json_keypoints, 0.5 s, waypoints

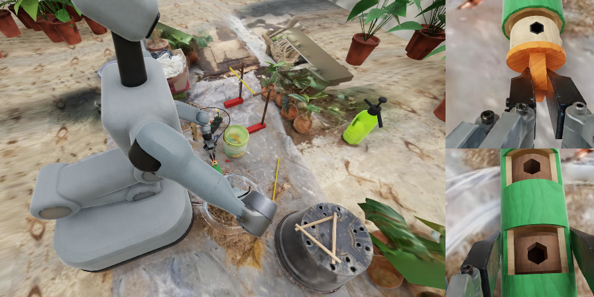R 253 -60 28, 2 62 -79, 100 -4 0, 52. L 260 139 27, -2 -75 -66, -100 4 -1, 10. Camera 61 -565 1149, 21 56 -80, 94 -35 0
{"right": {"points": [250.0, -133.6, 122.9, 216.9, -58.2, 28.4, 288.8, -61.0, 28.4]}, "left": {"points": [262.8, 228.6, 106.8, 245.1, 139.5, 27.1, 274.9, 138.3, 27.3]}}

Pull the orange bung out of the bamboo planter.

{"right": {"points": [250.0, -134.7, 122.9, 237.4, -60.2, 28.4, 268.8, -61.5, 28.4]}, "left": {"points": [274.8, 218.6, 176.7, 273.5, 149.3, 78.2, 293.1, 146.9, 81.7]}}
